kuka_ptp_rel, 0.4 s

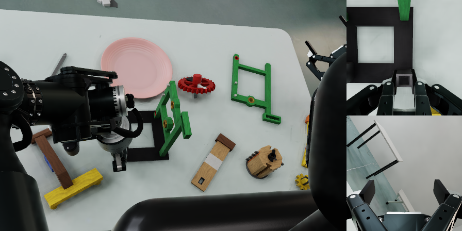R joints 25 -51 51 58 13 38 7, 515 -414 273, 94 33 1, 17 -51 84, 87. L joints -75 10 17 -74 -60 34 22, 320 48 20, 1 -26 -97, -100 0 -1, 25. Camera 3 203 857, 42 -30 -85, -15 -95 27

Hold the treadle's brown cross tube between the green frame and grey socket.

L: PTP_REL {A1 -0.93, A2 -0.87, A3 1.50, A4 -3.34, A5 -9.61, A6 2.12, A7 -9.05}
L: GRIP(9.0)
